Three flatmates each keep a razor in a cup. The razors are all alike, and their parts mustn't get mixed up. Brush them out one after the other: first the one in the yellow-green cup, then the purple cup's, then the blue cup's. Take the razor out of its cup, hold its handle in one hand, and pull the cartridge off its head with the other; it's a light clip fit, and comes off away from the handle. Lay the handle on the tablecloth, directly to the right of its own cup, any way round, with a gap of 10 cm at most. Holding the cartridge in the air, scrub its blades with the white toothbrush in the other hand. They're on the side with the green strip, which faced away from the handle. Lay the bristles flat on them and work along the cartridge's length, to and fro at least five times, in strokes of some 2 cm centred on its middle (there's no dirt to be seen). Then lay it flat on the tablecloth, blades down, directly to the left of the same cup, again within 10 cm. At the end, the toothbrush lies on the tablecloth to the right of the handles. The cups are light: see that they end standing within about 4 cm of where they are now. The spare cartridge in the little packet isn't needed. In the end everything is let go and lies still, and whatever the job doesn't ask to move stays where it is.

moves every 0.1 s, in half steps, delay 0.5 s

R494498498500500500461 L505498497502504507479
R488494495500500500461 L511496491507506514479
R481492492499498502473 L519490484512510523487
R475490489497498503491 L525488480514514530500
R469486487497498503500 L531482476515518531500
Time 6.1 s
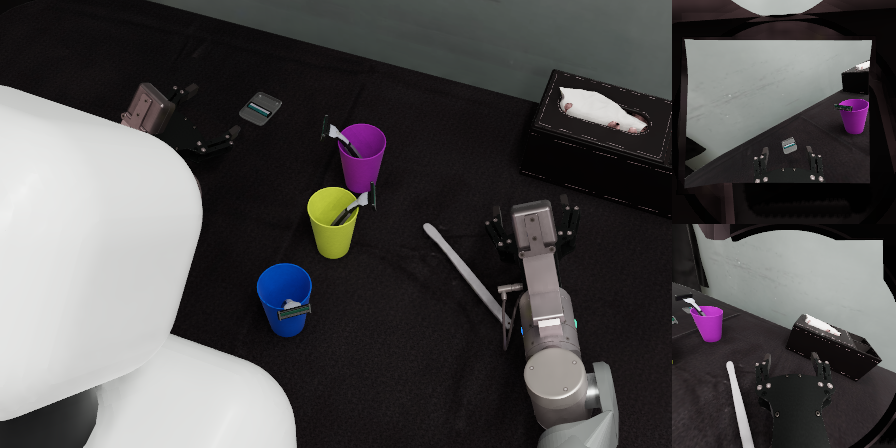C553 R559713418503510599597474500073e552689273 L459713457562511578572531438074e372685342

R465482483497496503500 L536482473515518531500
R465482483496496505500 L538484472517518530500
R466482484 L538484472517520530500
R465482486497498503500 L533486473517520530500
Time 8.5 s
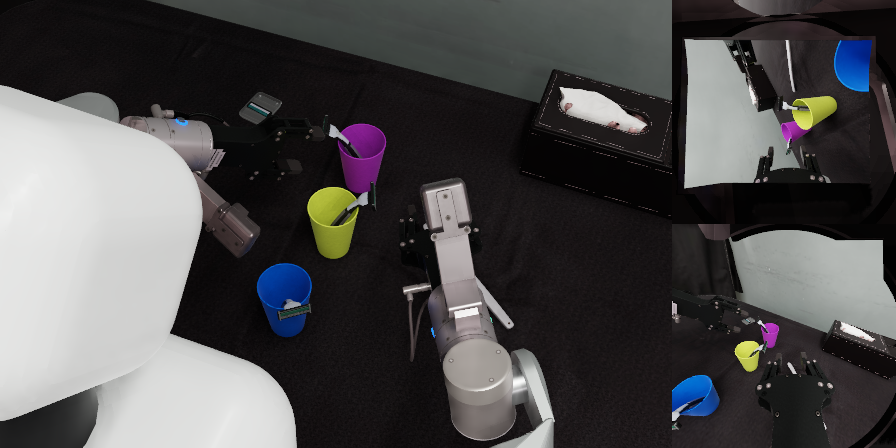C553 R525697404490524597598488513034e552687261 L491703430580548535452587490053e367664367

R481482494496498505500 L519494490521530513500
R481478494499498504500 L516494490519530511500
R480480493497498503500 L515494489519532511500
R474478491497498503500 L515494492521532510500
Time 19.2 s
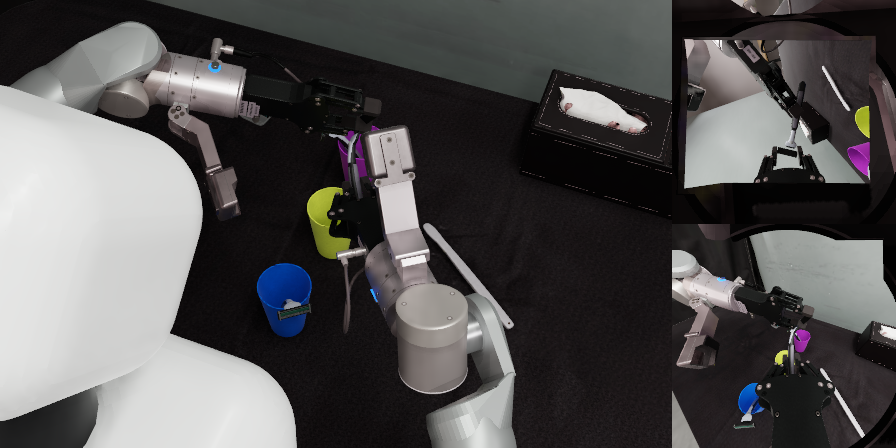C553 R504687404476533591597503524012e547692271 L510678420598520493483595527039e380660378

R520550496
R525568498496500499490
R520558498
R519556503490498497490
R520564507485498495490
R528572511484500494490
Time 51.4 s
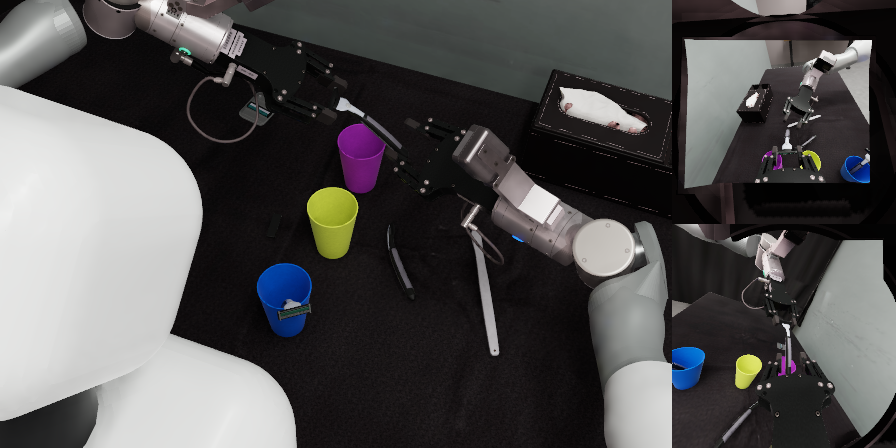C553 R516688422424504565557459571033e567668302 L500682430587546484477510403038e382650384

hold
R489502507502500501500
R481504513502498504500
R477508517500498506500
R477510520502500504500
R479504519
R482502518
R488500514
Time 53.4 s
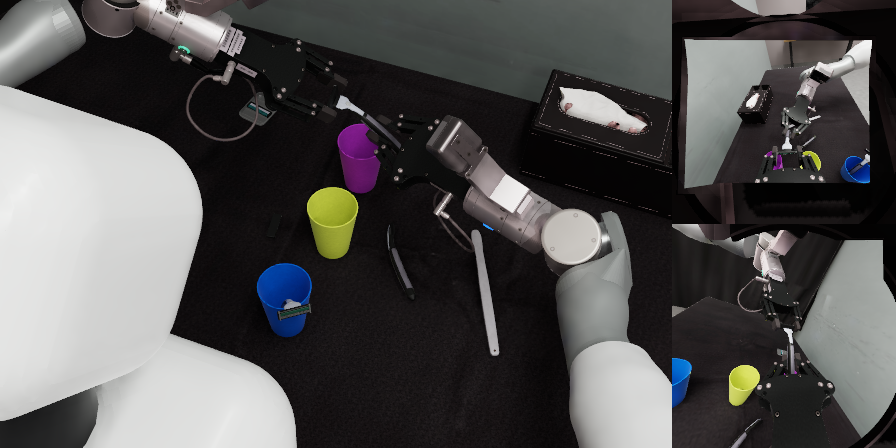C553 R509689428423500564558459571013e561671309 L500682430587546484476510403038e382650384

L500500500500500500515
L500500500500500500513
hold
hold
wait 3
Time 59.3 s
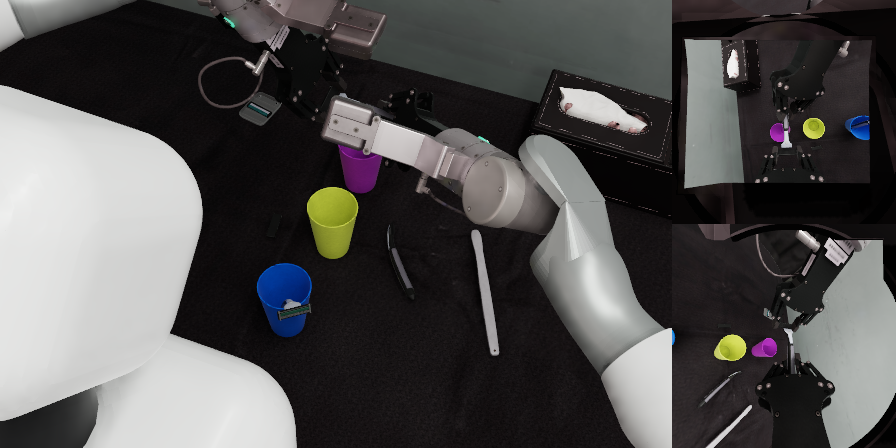C553 R511681425458543580533426558013e575655299 L497685431547588508459529413038e392629392

hold
hold
hold
hold
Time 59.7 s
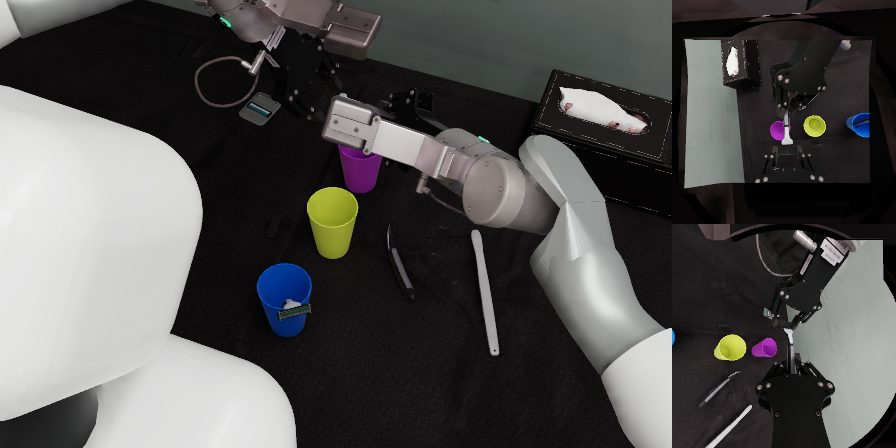C553 R511681425458543580533426558013e575656299 L496685433547588508459529413038e392628391

hold
R505508497495504506490
R512516492489510509490
R522534487481518513490
R523544483477520517490
R527556484477520517490
R532562488479520516490
R526550491485516511490
R524554500487516510490 L501500498497496497490
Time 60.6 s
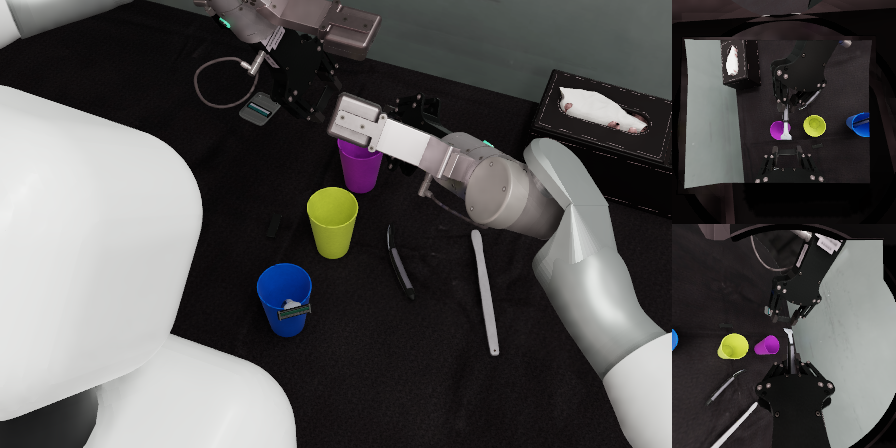C553 R514684423462547579542433560013e575657298 L496686433547588508459529413038e392628391

R523564507483520514490 L503500497494490495490
R518558507484516513490 L501500498494490495490
R514556515485516511490 L504500495489486491490
R516562524484522513490 L505502494485480487490
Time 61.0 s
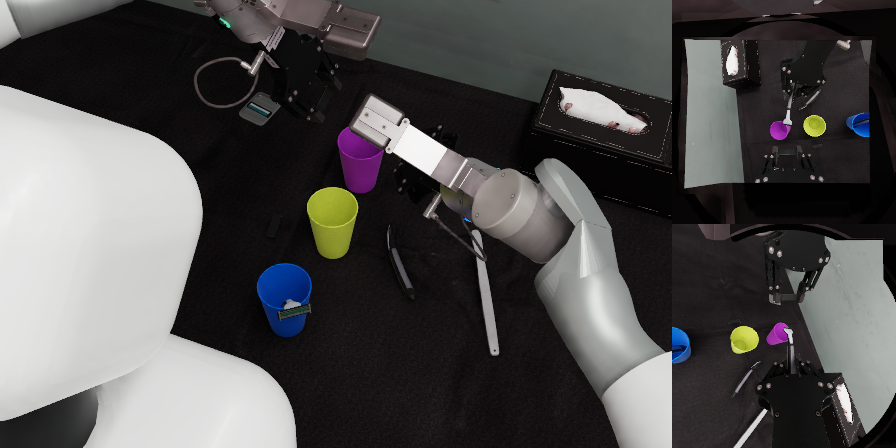C553 R519693421466553577556446562013e575659296 L496686433547588508459529413038e391629391

R510554519487518512490 L505502494486484488490
R507554522485520514490 L507504492485482487490
R511560530481526516490 L508504491480476483490
R503542521488516511490 L504504493485486490490
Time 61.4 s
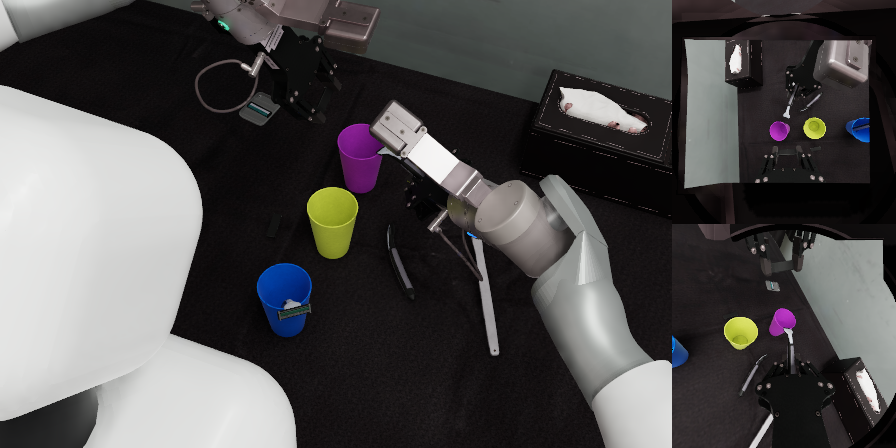C553 R524706423471559575569459559013e572664298 L497686433550586507468526409038e390631391

R500536521489518509490 L504504493485486490490
R505546528483526514490 L511504491479478485490
R498548527480528517490 L510510488475476484490
R502540525483532517490 L513510485473476482490
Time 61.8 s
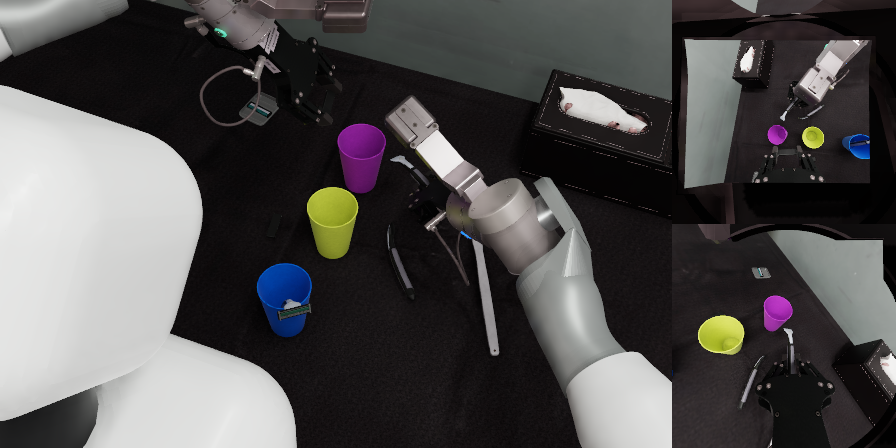C553 R527718428477565572582473550013e566669303 L498686431558581505485517403038e388636390

R496530520484532515490 L513512485472476484490
R495528515484532515490 L513514482472478484490
R494520510490524512490 L516512482472480484490
R495516506492518509490 L514512480469480484490e497534485
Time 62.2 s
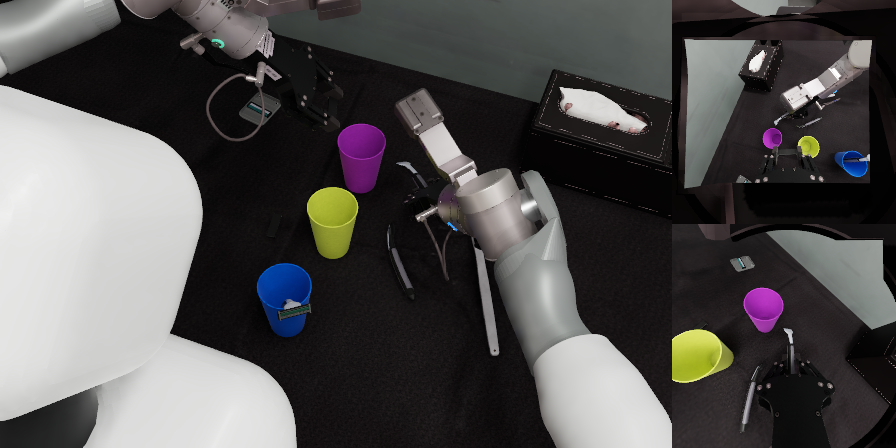C553 R528725433482570569590483540013e560672308 L499687430564577503497507400038e386642388

R496510502495510506514 L514512483469480484490e499532486
R494504500497502503514 L509512489469480487490
R498504499497500500512 L510512488468482485490
L512510486468484485490
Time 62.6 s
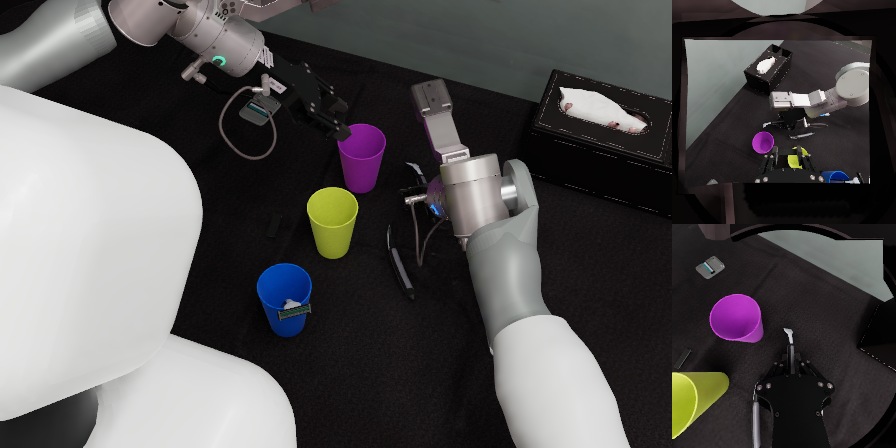C553 R528731437491576564598497518013e550677315 L502690427574568500515483403038e386652384

R501490493 L510512488466484487490
R505480485 L512510489466484487490
R516474475503500500500 L509510489466484487490e499518486
R523474464506502500500 L509508489466486487490e496512489
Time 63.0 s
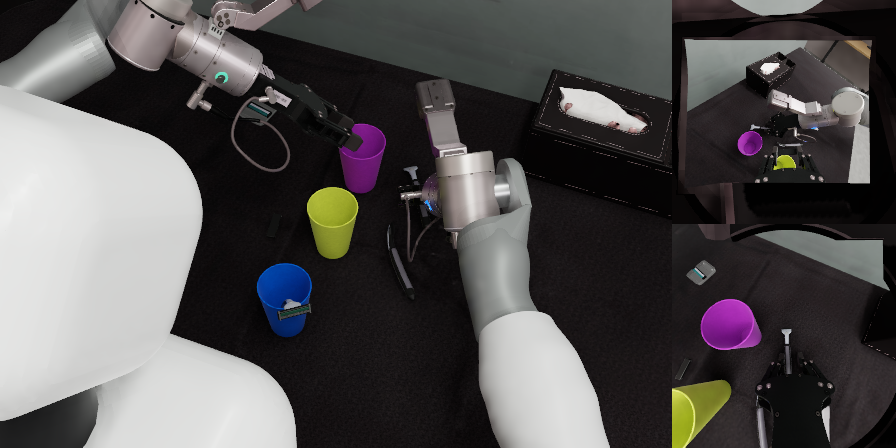C553 R528732437492578562599500513026e547678316 L505692424581558496525459412038e386659381

R526480457506502500500e539504452 L504512493467486490490
R522484459506502502500e539498452 L507510492465488489490
R525490461506502500500 L507506492464490487490
R521494460506502500500 L505506494464490487490
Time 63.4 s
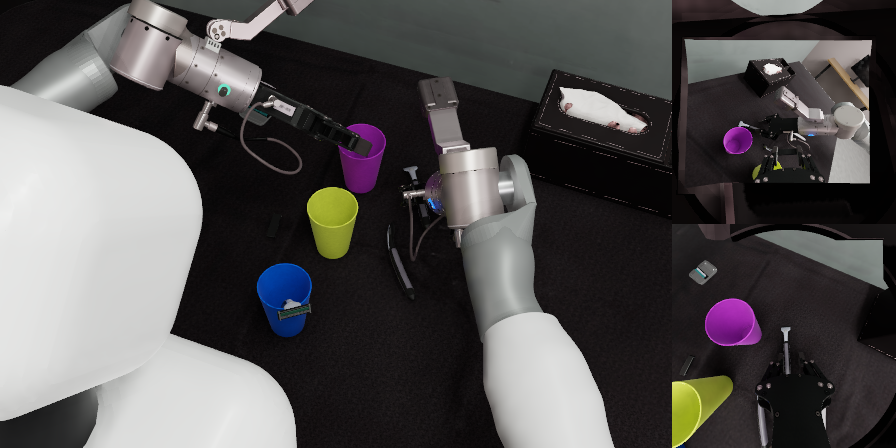C553 R529728435492577563599500514026e550678313 L508693422588548493529436429038e387666377

R520496462504502501500 L505506494465490489490e500508494
R520500464504502501500 L507506492464490490490e500502497
R519502469506502500500 L503510497465492491490
R516504469506502500500 L503506497464494490490
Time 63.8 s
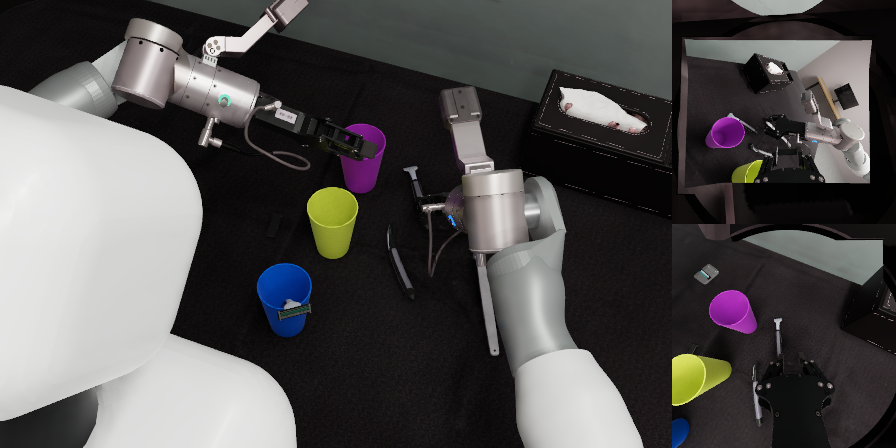C553 R535725427493574566599499512026e556679304 L509694421592538490528418450038e387669375

R513506472504502501500e520494462 L502504494462496489490
R514508475504502501500e519492466 L504502495462496489490
R512510476506502500500 L503504497470498492490e506500502
R508512478504502501500 L503504497481498494490e503496505
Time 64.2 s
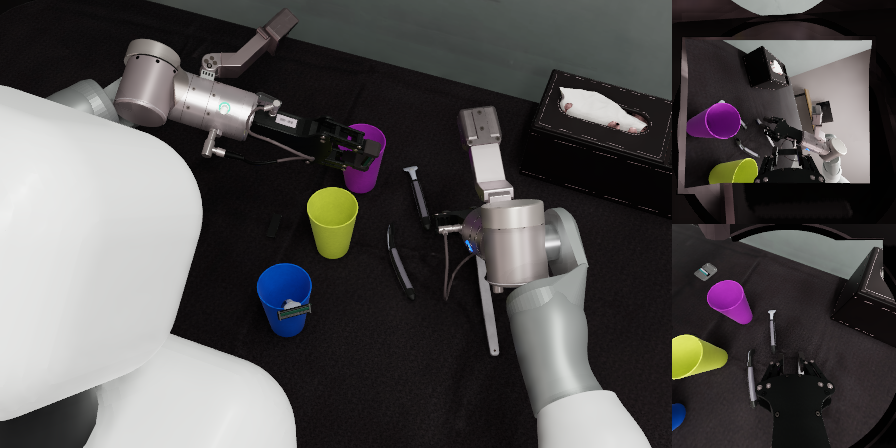C553 R539724421494572569599499510026e559680296 L510695420595528488524407472038e388671373

R506508487 L501502498491500498490
R506504490503502500500
R505502488504502501500
R503506490 L501496496
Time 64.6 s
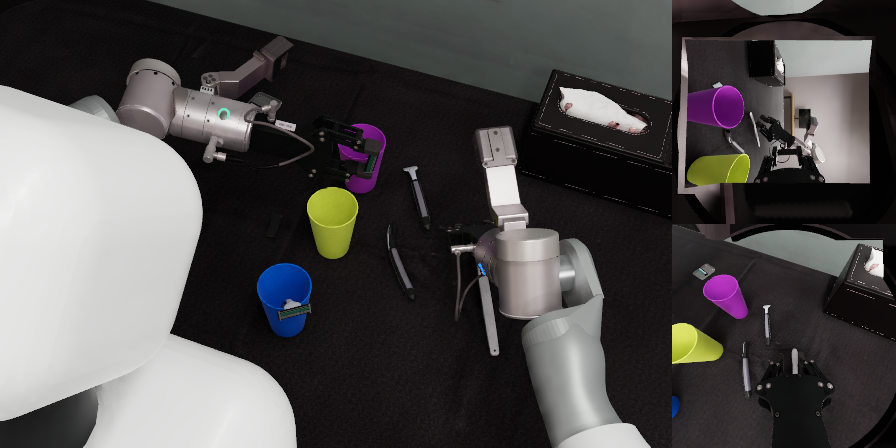C553 R542724416495569572600499508026e562679289 L511695419597517486517401499038e391673372

R502506491503502500500 L500496497
R502504491506502500500
R503506490
R504504493
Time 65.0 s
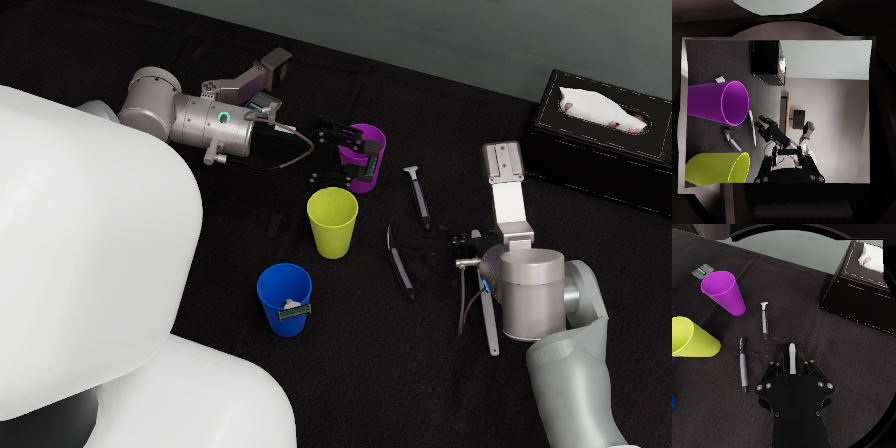C553 R544726413495566575600500507026e563679284 L511696419598515485516401505038e391673373

hold
hold
hold
hold
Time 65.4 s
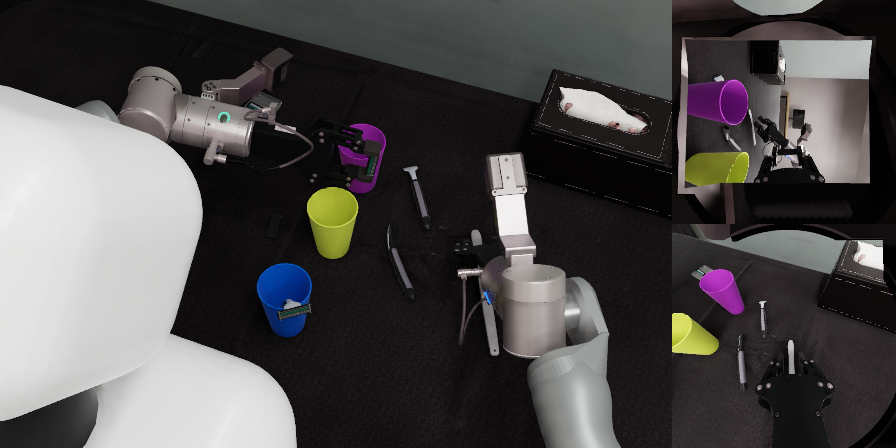C553 R545726411496565576600499505026e563680282 L511696419598515485516401506038e391672373

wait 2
R500516500
R500530500
R497536497
R497530497
R498522499
R500518497
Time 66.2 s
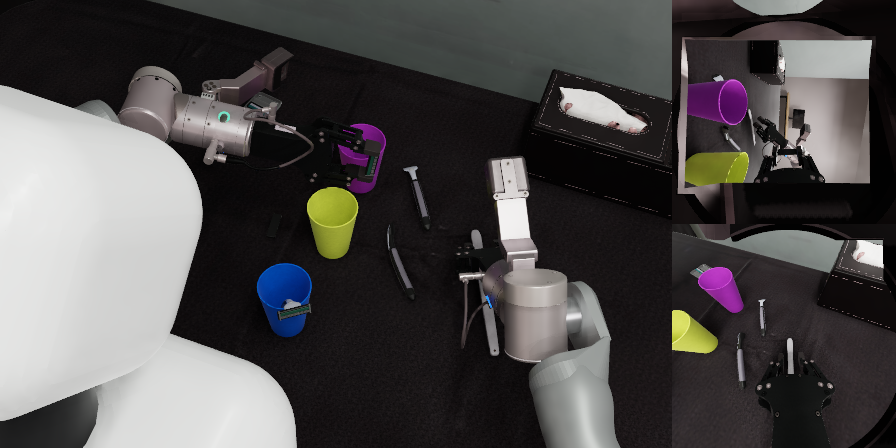C553 R545727411496564577600499505026e563680281 L511696419598514485515401506038e391672373

R498512499499500502473
R498508499499500502473
R498504499500500500485
R498504499500500500488
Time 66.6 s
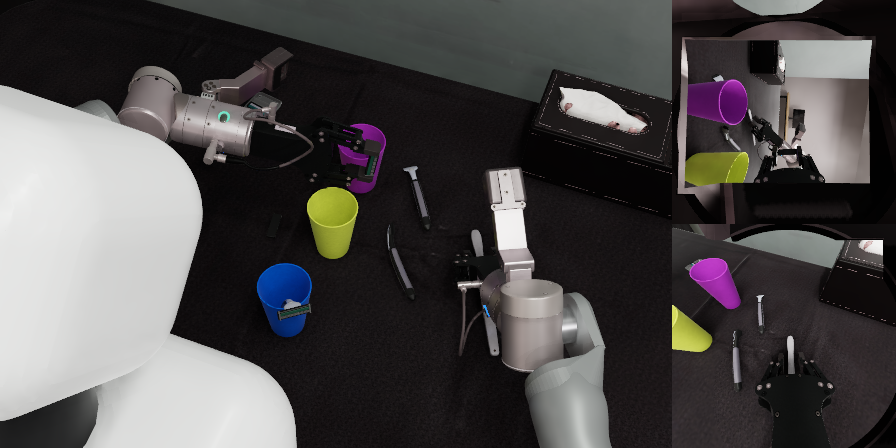C553 R545731411496564577600499505026e563680281 L511696419598514485515401506038e391672373

R498504499499500502488
R498504499499500502488
R498504499
hold
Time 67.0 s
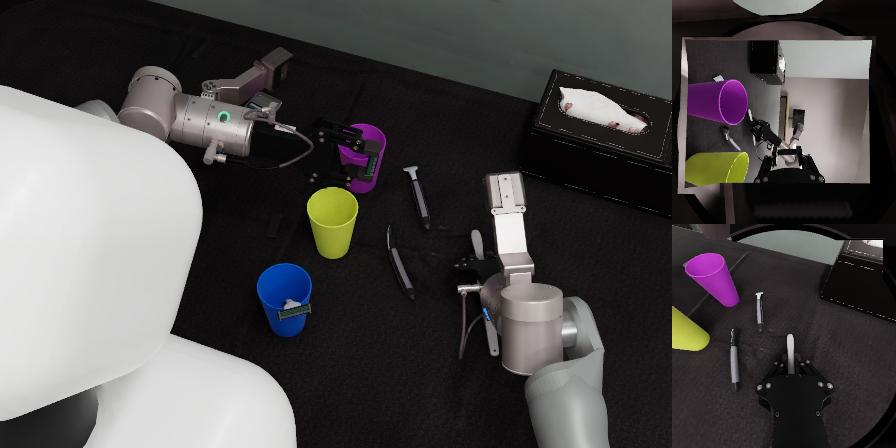C553 R545733411496564577600499505012e562681281 L511696419598514485515401506038e391672373

R498498499
R498492499
R494480500503492497490
R495470503507484492490
R489456507513476488490
R484450507516470485490
R475446502516468485490
R470440501517468486490
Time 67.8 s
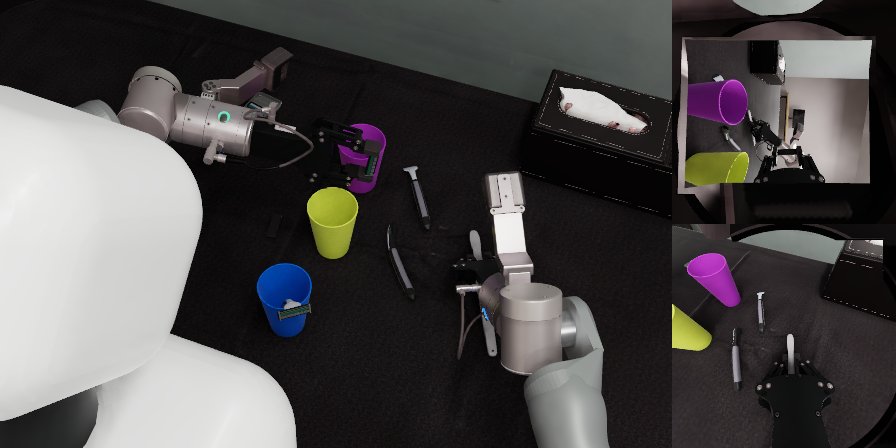C553 R544733411495565576600500507012e563680281 L511696419598514485515401506038e391672373

R464440499520468486490
R463440497521470484490
R460444495521472484490
R460444495521472484490
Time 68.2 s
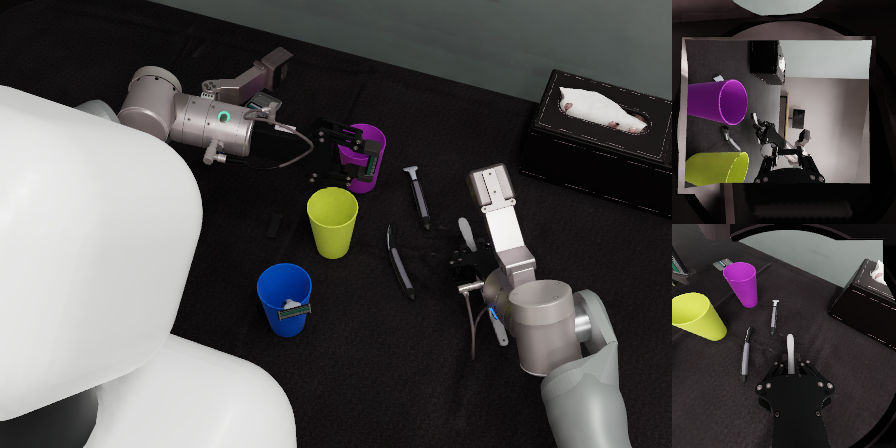C553 R541725411486559579596490525012e568675280 L511696419598514485515401506038e391672373

R460450495521472484490
R463452497524472484490
R464460499524472484490
R467464501524474484490
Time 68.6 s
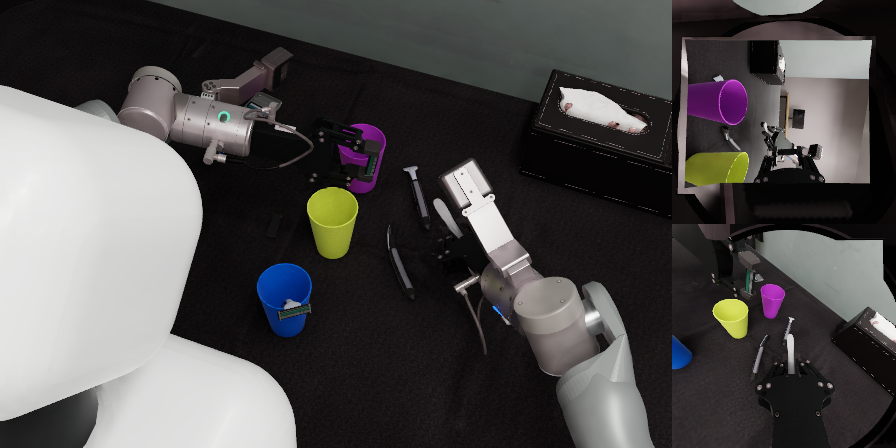C553 R532713410472549583585473545012e572669278 L511696419598514485515401506038e391672373

R475468505526476485490
R479474509527478487490
R484482510529478485490
R489486509529480485490
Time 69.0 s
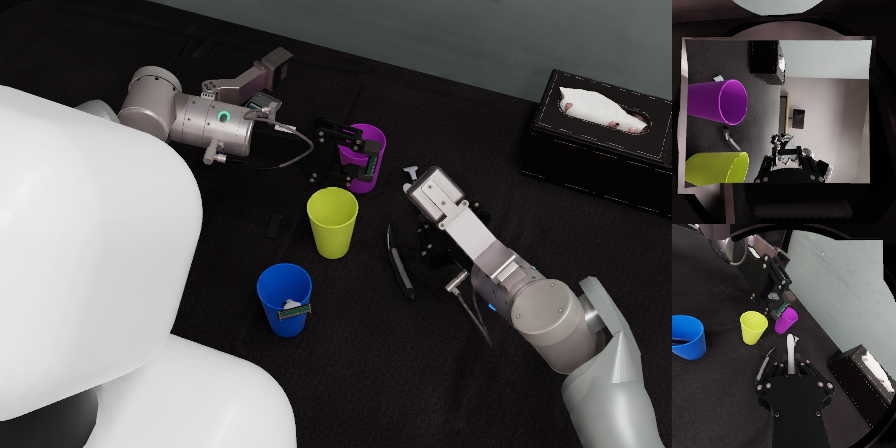C553 R525705409461540583573458554012e574667277 L511696419598514485515401506038e391672373

R495490512529482485490
R494490510529480485490
R495492512530482486490
R498492514532484488490
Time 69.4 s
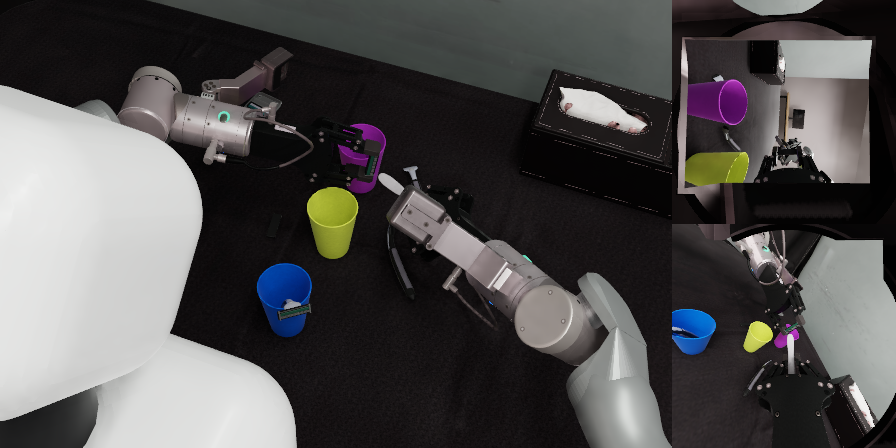C553 R519699410449528581554437556012e574667279 L511696419598514485515401506038e391672373

R498494511532484488490
R499494510532484488490
R499494510533486489490
R501494511533488489490
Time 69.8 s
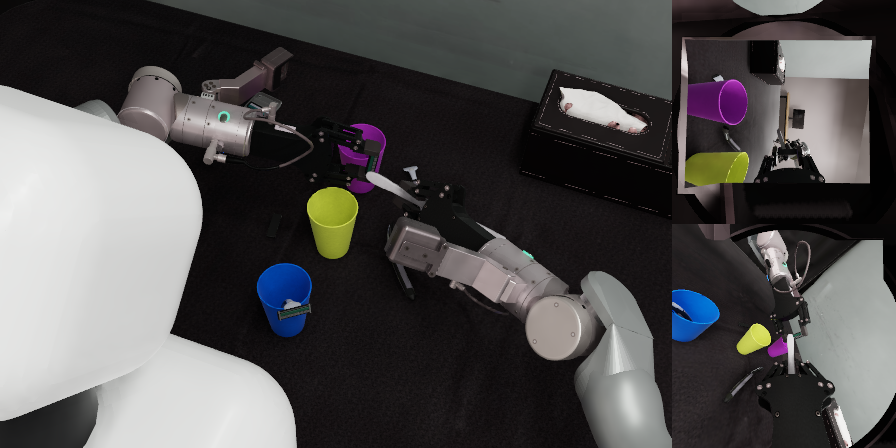C553 R517698411441518578540422548012e572668283 L511696419598514485515401506038e391672373

R502494510533488489490
R505490510535490490490
R504490511526492494490
R502492510520494496490
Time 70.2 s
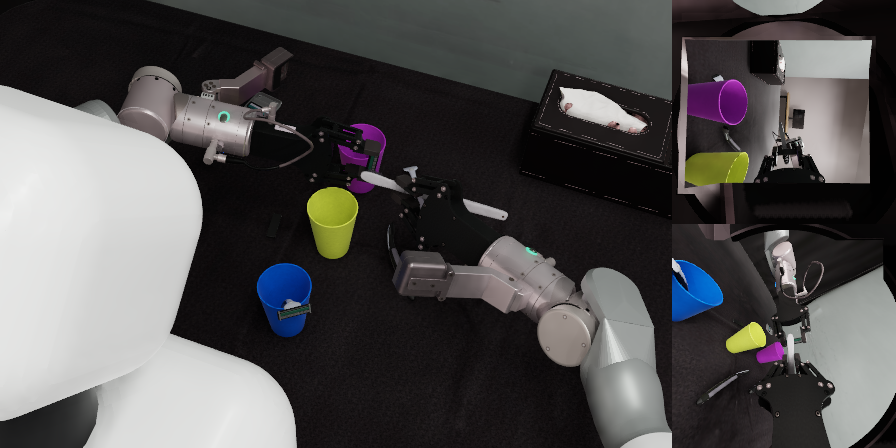C553 R516697412432506573527409532012e569671288 L511696419598514485515401506038e391672373

R502490507511498499490
R502494504
R503492503
R502494501
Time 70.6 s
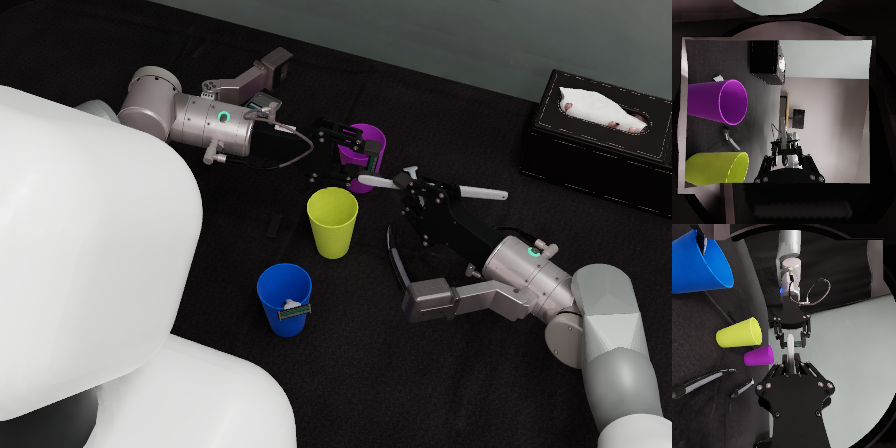C553 R515698413426495567517402511012e565674295 L511696419598514485515401506038e391672373

R502492501
R502492501
R502494501
R500496500
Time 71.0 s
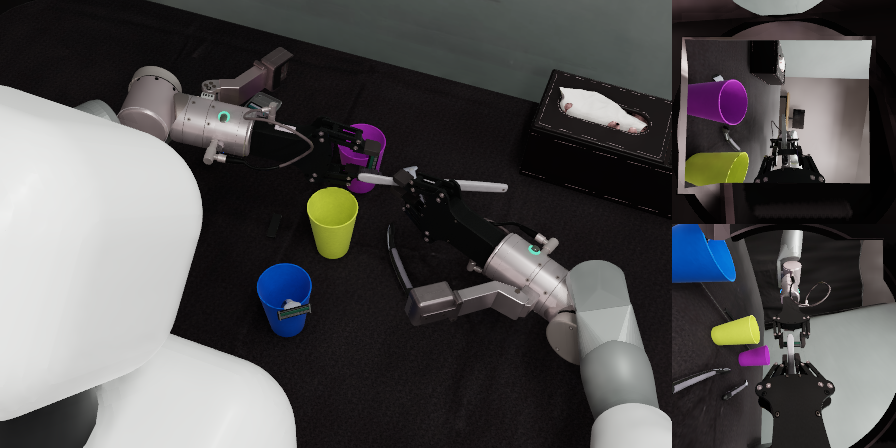C553 R516697414425492565515401506012e564675298 L511696419598514485515401506038e391672373

hold
hold
hold
R501488508503500503490
R502478520505502507490
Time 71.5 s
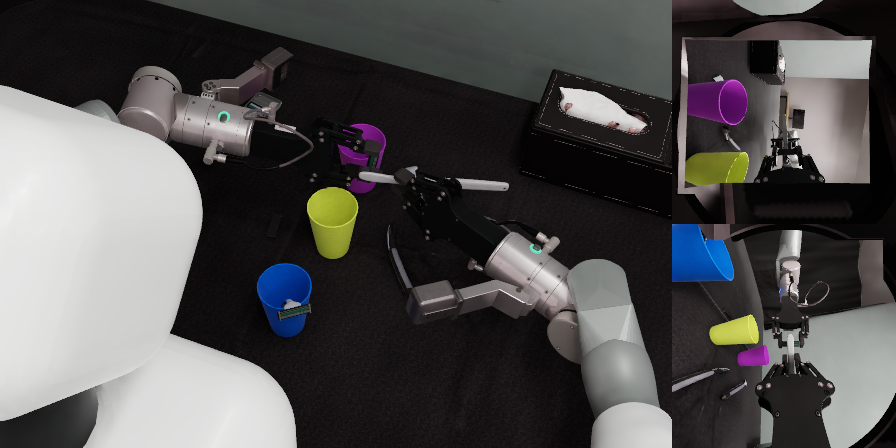C553 R516697414425492565516401505012e564675298 L511696419598514485515401506038e391672373

R500496516502502501490
R499516507497500495490 L503502497
R500526503494500492490 L502502494
R499530502492502491490 L504502493
R502508501497502497490 L502502494
R502488501503502505490e507492501 L504500495
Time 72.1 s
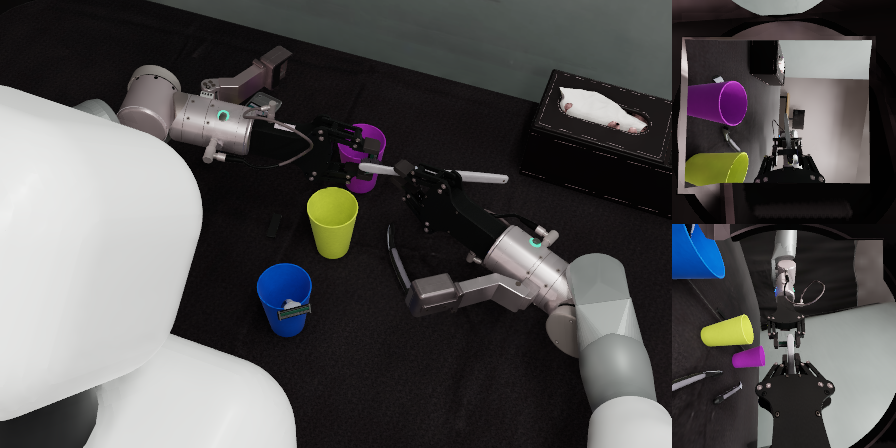C553 R515695416425489565518402504012e563675299 L510695419598514485515401505038e391672373

R503478503506504508490e507492501 L501502496
R505478504508504507490 L500502497
R503492503502502501490
R499516502495500493490
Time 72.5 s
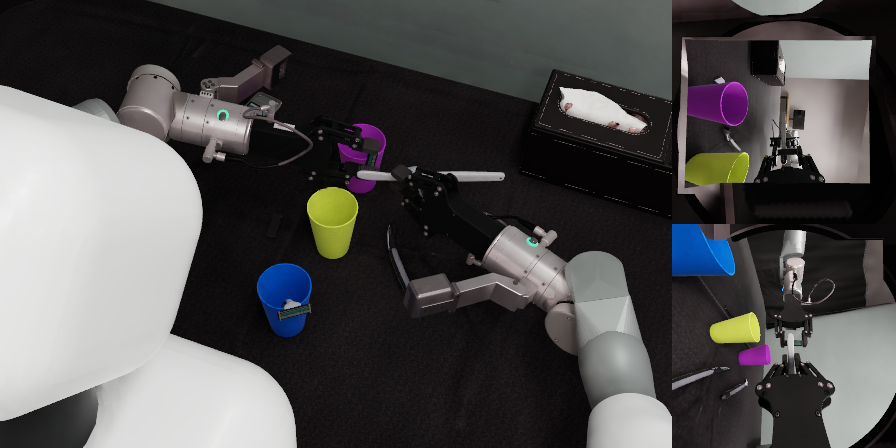C553 R515698416424494565513401507012e563674300 L510696419598515485515401505038e391672373

R497526500494500492490
R497528500494500492490
R500508503498502499490
R503486503505502504490
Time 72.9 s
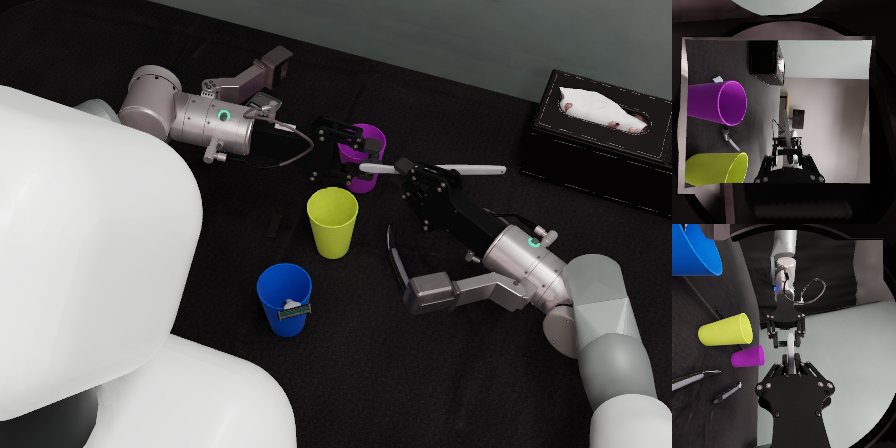C553 R516694416426489566518402503012e564673299 L511695419598514485515401505038e391672373

R505476504506504508490
R505474504506504508490
R503494503502502501490
R500514503497500495490
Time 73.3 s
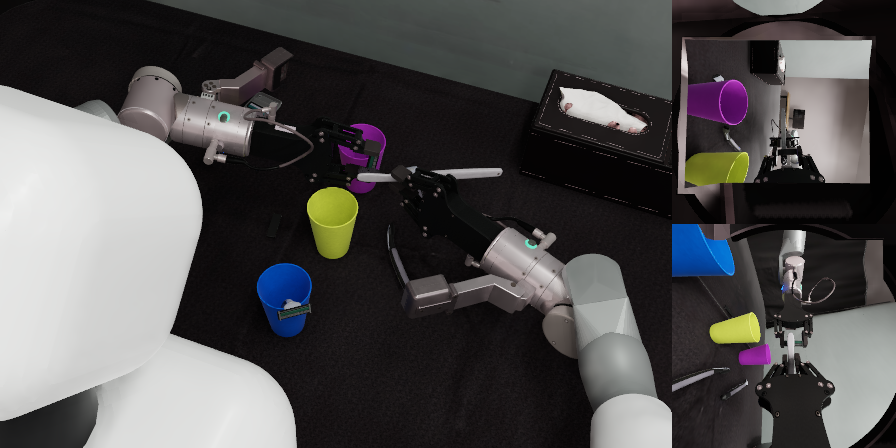C553 R515698416425494566514401507012e564673299 L511696419598515485516401505038e391672373

R499524502494500492490
R497530500492502491490
R500514500495502496490e508492499 L503496500
R502488501503502505490e506492500 L501496498
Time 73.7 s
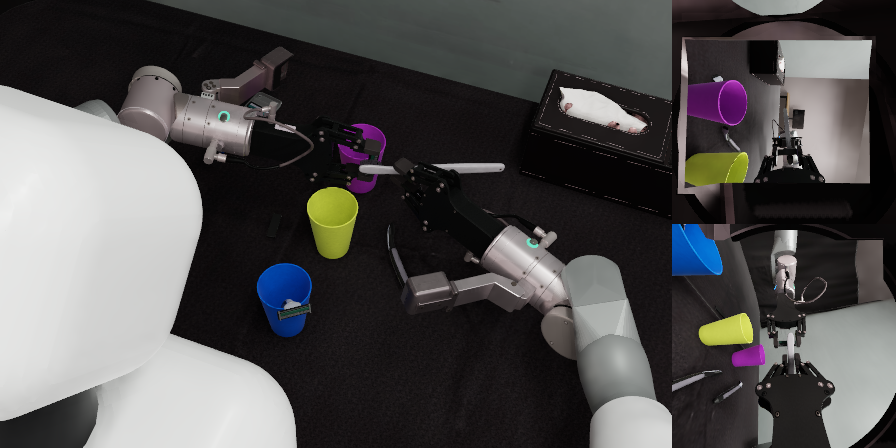C553 R516695417427489567518402503012e564674299 L511696419598514485515401505038e391672373

R503478503508502507490
R505476504506504508490
R502496504502502501490
R499514502497502495490
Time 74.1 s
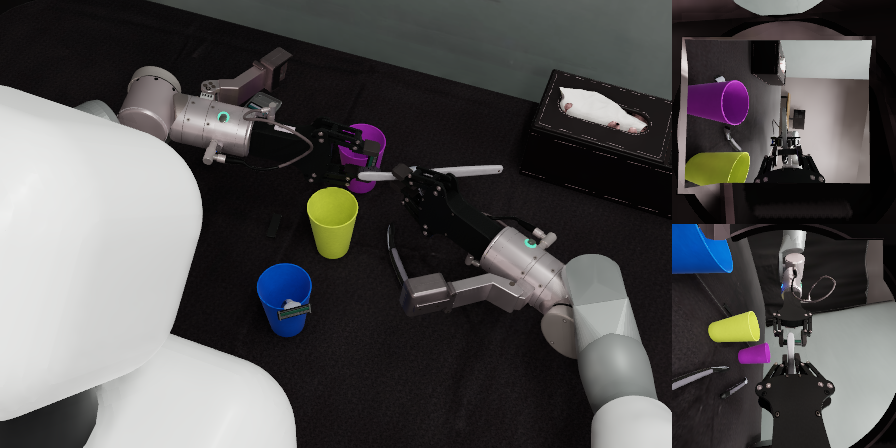C553 R515698417427494568514401507012e565673299 L511696419598515485516401505038e391672373

R499524502494500492490
R497528500492500491490
R500508503497502497490
R503486503503502505490
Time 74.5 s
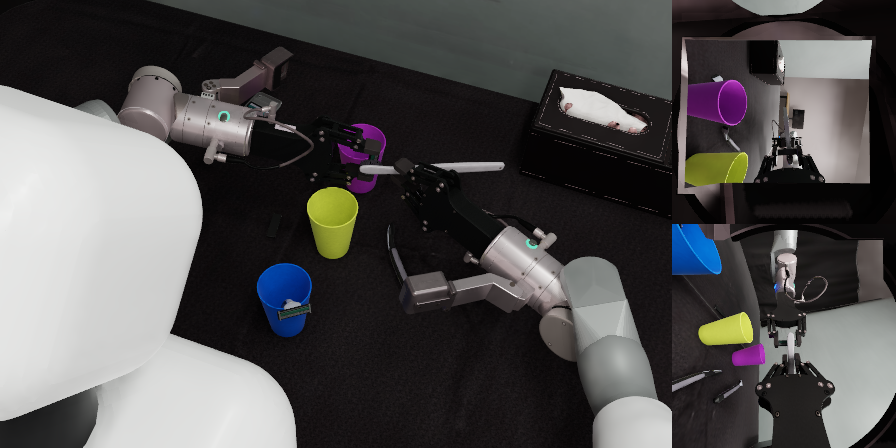C553 R516695417427489568518402503012e565672299 L511696419598514485515401506038e391672373

R505476504508504509490
R505474504508504509490
R500496503502502501490
R497514503497500495490
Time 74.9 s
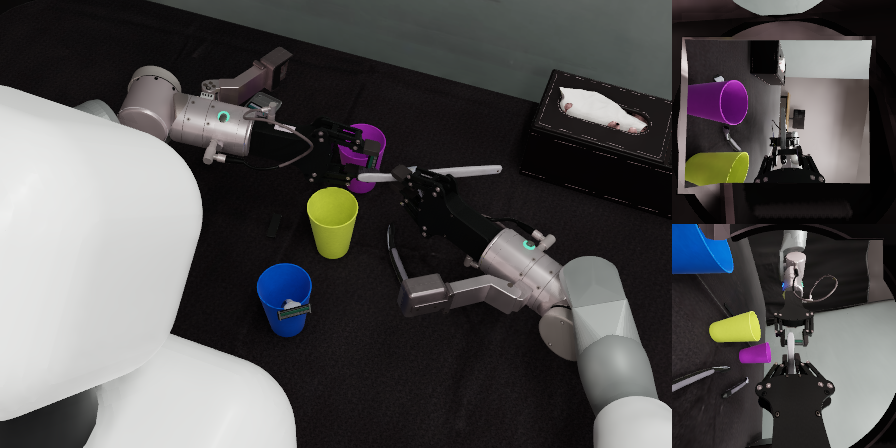C553 R515698417427495568513401507012e566672298 L511696419598515485516401505038e391672373

R496524502494500492490
R497528500492500491490
R500506500497502497490
R503484503503504505490
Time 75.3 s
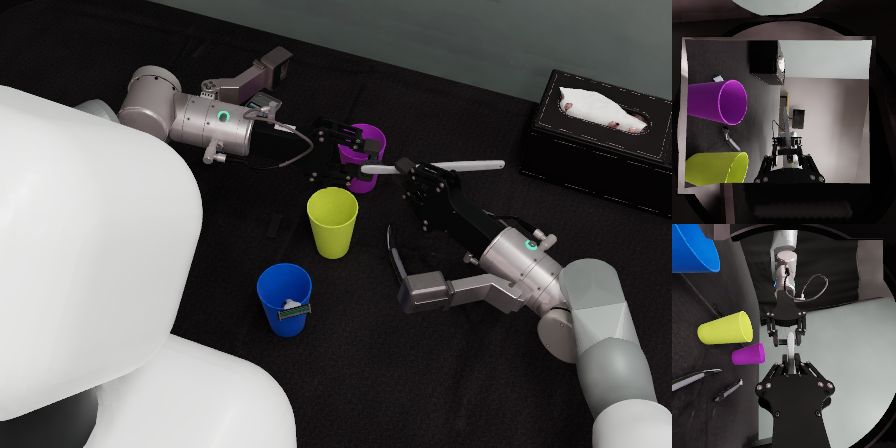C553 R516695417429489569518402503012e565673298 L511696419598514485515401505038e391672373

R505476504506504508490
R505474504508504509490
R500494503502502501490
R496516502497500495490
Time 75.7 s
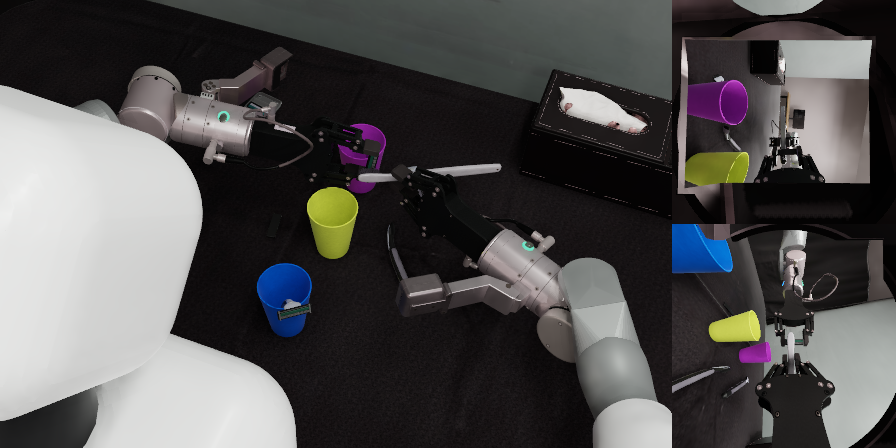C553 R515698417428495569513401507012e566672298 L511696419598514485515401506038e391672373

R496524502494500492490
R496530502492500491490
R499506502498502499490
R503486503505502504490
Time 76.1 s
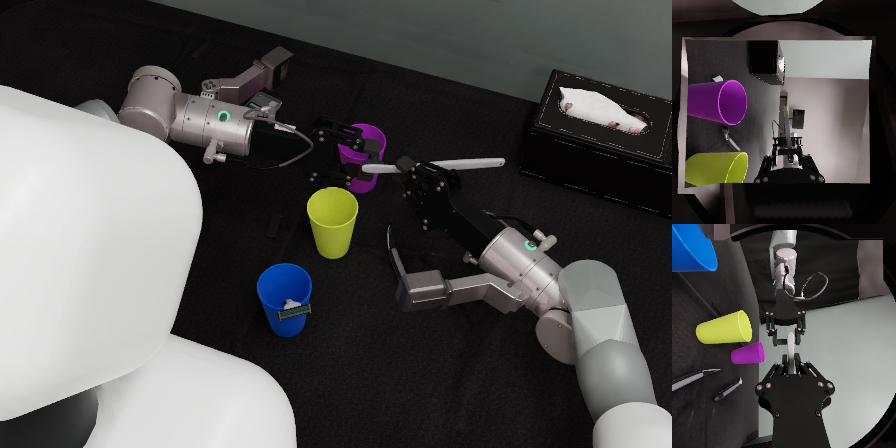C553 R516695417430490570518402504012e566673297 L511696419598514485515401505038e391672373

R505476504506502508490
R505474504506504508490
R503484503503504505490
R502492501
